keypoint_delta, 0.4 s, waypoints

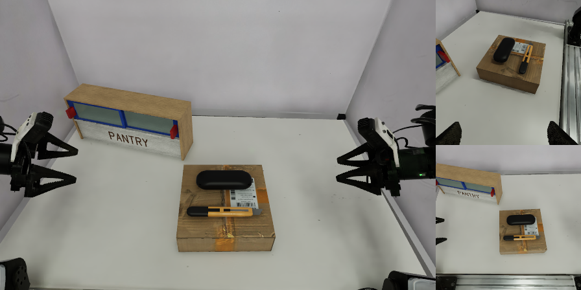R 265 400 375, -83 46 31, -34 1 -94, 48. L -293 404 380, 86 43 29, 32 -1 -95, 82. Camera 678, 1 67 74, 100 -2 0

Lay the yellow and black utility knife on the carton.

R504507489501492508495489500 L500500500501500496499500504
